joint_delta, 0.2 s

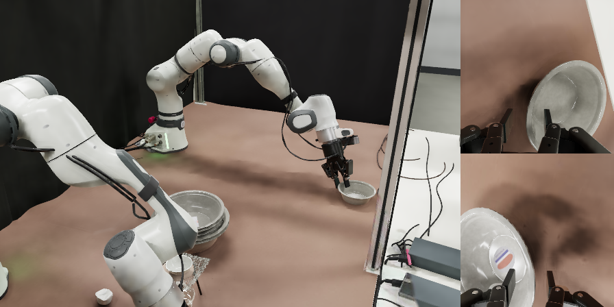R joints 5 34 0 -115 61 175 17, 683 -518 41, 46 13 -88, -85 -24 -47, 41. L joints -1 53 -10 -84 -13 161 -54, 809 402 36, 40 -24 -89, 77 -43 46, 42. Camera 984 -1109 860, -35 83 -43, 92 39 0

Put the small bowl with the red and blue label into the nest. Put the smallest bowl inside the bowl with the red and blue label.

R499507500507499499500460 L496514504515500511498459
